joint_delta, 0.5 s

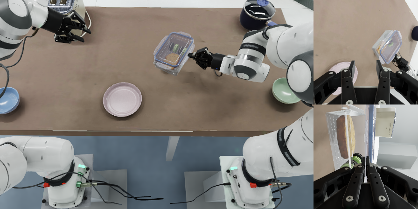R joints -8 5 15 -147 118 120 115, 511 -156 87, 46 86 -23, 11 20 97, 4. L joints -5 -30 3 -140 -42 120 -5, 454 292 271, 26 -58 -77, 32 -70 64, 45. Camera -167 9 911, 45 0 -89, 1 -100 1

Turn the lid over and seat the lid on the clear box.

R506505494500501499494496 L500500500500500500500501
